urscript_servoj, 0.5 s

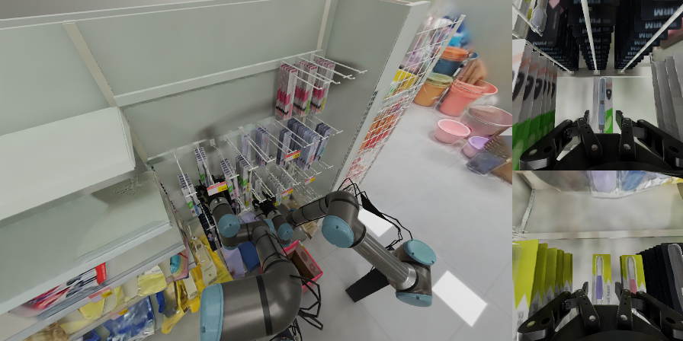R joints 123 -31 91 -228 -125 7, 683 58 675, 98 -5 -17, 6 100 0, 60. L joints 72 -73 115 -211 -75 -3, 716 324 946, 98 -5 -17, 5 100 0, 58. Camera 70 433 1690, 58 -34 -74, -50 -86 0
servoj([2.1389, -0.5326, 1.5825, -3.9808, -2.1814, 0.1241]) # right
rq_move(80) # right
servoj([1.2505, -1.2802, 2.0027, -3.6811, -1.3071, -0.0484]) # left
rq_move(85) # left

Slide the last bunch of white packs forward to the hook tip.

servoj([2.1321, -0.5285, 1.5674, -3.9702, -2.1744, 0.1217]) # right
rq_move(92) # right
servoj([1.2535, -1.2659, 1.9851, -3.6768, -1.3107, -0.0468]) # left
rq_move(95) # left
